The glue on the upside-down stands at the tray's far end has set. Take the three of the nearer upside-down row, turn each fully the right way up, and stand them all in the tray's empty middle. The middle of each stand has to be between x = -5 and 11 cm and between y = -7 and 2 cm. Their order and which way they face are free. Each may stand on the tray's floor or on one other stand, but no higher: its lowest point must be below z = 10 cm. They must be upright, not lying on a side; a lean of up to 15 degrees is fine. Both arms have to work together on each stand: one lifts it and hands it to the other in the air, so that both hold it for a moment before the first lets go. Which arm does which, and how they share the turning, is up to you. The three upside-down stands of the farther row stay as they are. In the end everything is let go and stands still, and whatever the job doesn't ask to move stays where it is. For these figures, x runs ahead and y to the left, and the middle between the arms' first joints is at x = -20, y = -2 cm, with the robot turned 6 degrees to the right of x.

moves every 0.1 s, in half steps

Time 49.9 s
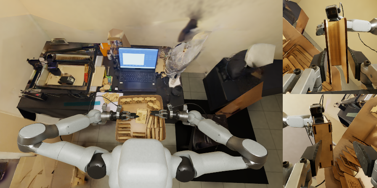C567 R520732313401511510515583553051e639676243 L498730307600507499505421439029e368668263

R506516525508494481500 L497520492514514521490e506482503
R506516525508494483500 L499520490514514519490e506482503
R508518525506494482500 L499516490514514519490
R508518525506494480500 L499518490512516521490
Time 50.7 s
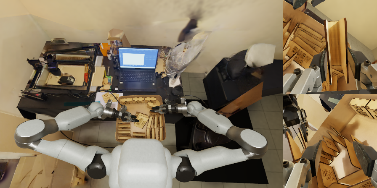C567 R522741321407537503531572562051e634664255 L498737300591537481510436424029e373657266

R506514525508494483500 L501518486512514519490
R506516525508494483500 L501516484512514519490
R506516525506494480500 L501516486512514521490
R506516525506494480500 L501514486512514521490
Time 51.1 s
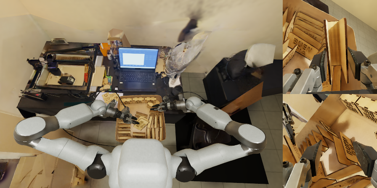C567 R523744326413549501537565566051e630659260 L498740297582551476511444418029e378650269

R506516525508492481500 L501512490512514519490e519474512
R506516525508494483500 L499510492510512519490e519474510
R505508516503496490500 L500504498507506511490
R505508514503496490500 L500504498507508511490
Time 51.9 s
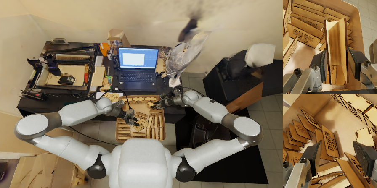C567 R524750332424565500544552573051e624651268 L498743295566570473510456411029e386640272

R501502510505496490500 L500504498507506513490
R503502510505496488500 L500504498507506513490
R503504510505494484500 L498508498510508517490
R501504510506492482500 L500508496512510519490
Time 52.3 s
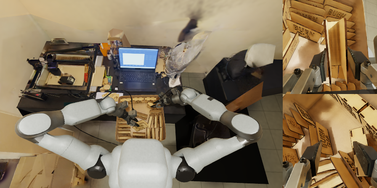C567 R525752333431573499546545576051e620647271 L498744294557578475510463408029e391634273

R501504512508494481500e462458517 L501506494512510519490
R501504512508494481500e458456516 L501506494512510517490
R501504508505494484500 L500506496513510515490
R501502506503496490500 L500504498507506511490e549458496
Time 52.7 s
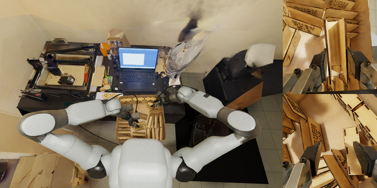C567 R525753335440580500548536580051e613640274 L498745292546586478507471404029e399627273

R501502506503496488500 L500504500507504511490e555454493
R503502508505496486500e461464512 L496506502511506515490
R499500508505496488500e461464510 L498504500509506513490
R503502506505496486500 L500502500509506513490
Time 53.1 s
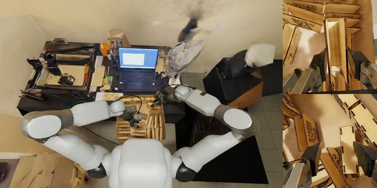C567 R526754337448585501549529582051e607635276 L498746292537591481506477403029e409619272

R501504506505494484500 L500502502513506515490e564456482
R500502504506492482500 L500502500514508517490e577450475
R500500504506494480500e443458509 L496504502514508517490
R500500504506494480500e435454506 L498504502514508517490
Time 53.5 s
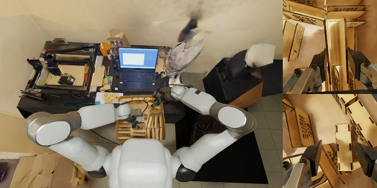C567 R526755337459591503548519585051e599630277 L498747291525596488503487401029e421612268

R502500504506492480500 L500504500514508517490e562470478
R501502506506494482500 L500502500514510517490e562472476
R499500506508494483500 L498502502514510517490
R500500502506494482500e432464500 L500502500511508513490
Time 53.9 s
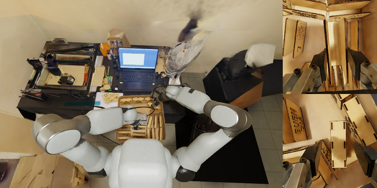C567 R527756338471596506546509588051e590624278 L498747291513599496498496400029e431607264

R498500502506492482500e426464501 L502502500509506509490
R504502504505494484500 L502502500506502505490
R502502504503496488500 L500504498
R500500502501498494500
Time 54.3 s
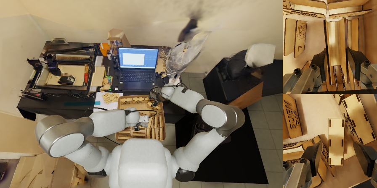C567 R527756339480598507543502590051e580620279 L498748290510599499496499400029e434606263

R496496504
R500496504
hold
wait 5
R498508500 L500508502
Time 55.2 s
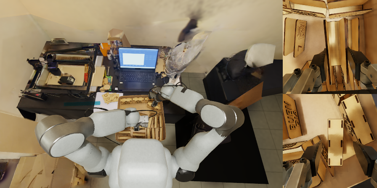C567 R527756339481598508543502590051e579620279 L498748291510599499496499400029e435606263

R498516500 L500518502
R498524500 L498524500
R498528498 L496528498
R498530498 L496530496e498516540
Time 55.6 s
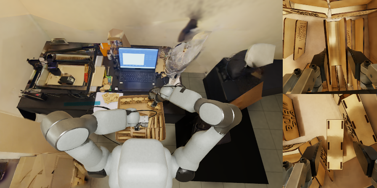C567 R527760340481598508543501590051e579621282 L498753292511599500496500400029e437607267

R498530498 L497530494e494520544
R500530498 L499528492
R500528498500502500500 L497528494
R500528498 L497530494
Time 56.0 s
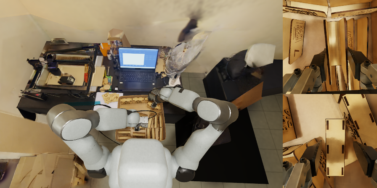C567 R526765340481598508544501590051e579624285 L498758291511599500496500400029e437611275

R498530496 L495530493e492524543
R500530496e512522519 L495530493e486528547
R500528496e514522517 L499528492
R498522498 L499528494
